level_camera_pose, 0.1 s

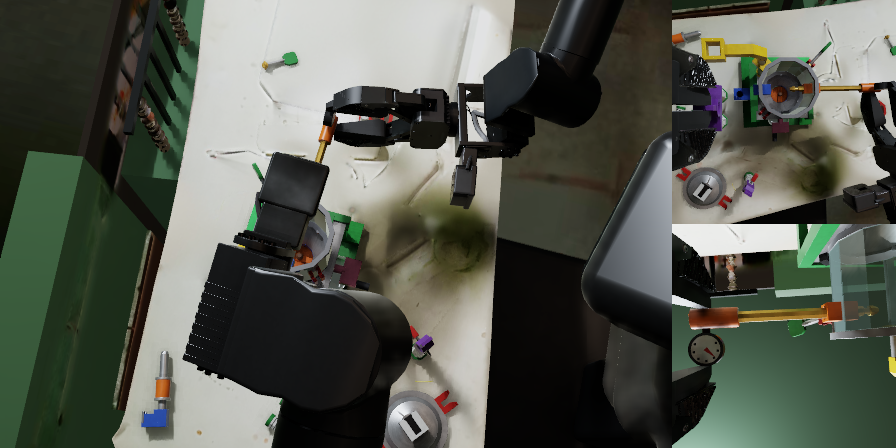R -6 917 440, -100 2 2, -2 -100 6, 52. L -54 752 153, 7 97 24, 95 1 -31, 5. Camera 1105, 0 96 30, 100 0 0
R498729360400502502498400506052 L486688288507597524595501469005

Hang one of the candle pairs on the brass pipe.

R498729360400502502498400506038 L491689296508597524595500470000
